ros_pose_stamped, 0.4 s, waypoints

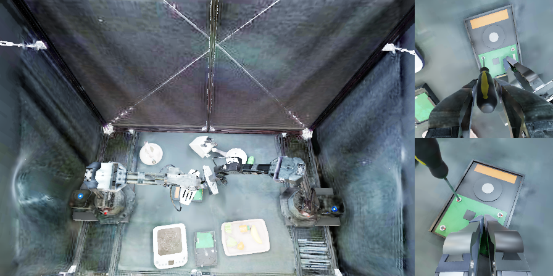R 83 59 34, -24 67 -70, 94 33 0, 0. L 31 86 150, 6 12 -99, 96 -28 3, 20. Camera -234 23 1242, 45 -1 -89, 1 -100 2
right_pose: {position: {x: 0.0826, y: 0.0593, z: 0.0345}, orientation: {x: -0.532, y: -0.752, z: -0.223, w: 0.318}}
right_gripper: {position: 0.0000}
left_pose: {position: {x: 0.0308, y: 0.0859, z: 0.1496}, orientation: {x: -0.798, y: -0.599, z: -0.062, w: 0.030}}
left_gripper: {position: 0.0200}

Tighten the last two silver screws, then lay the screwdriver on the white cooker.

right_pose: {position: {x: 0.0906, y: 0.0528, z: 0.0247}, orientation: {x: -0.541, y: -0.751, z: -0.216, w: 0.309}}
left_pose: {position: {x: 0.0308, y: 0.0854, z: 0.1437}, orientation: {x: -0.834, y: -0.547, z: -0.060, w: 0.029}}
left_gripper: {position: 0.0001}
